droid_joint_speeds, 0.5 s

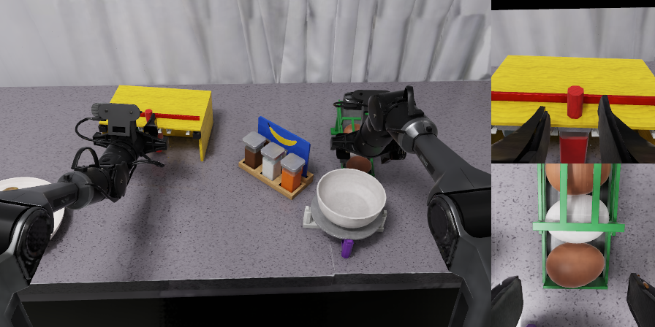R joints 8 103 -88 -4 54 11, 450 -244 79, 44 -2 -90, -3 -100 0, 78. L joints -11 98 -56 -10 -26 7, 499 212 123, 97 -10 -21, -10 -99 1, 42. Camera -251 0 726, 72 0 -69, 0 -100 0

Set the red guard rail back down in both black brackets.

[0.00, 0.00, 0.00, 0.00, 0.00, 0.00, 0.22, 0.02, 0.14, -0.16, 0.07, 0.02, -0.06, 0.67]
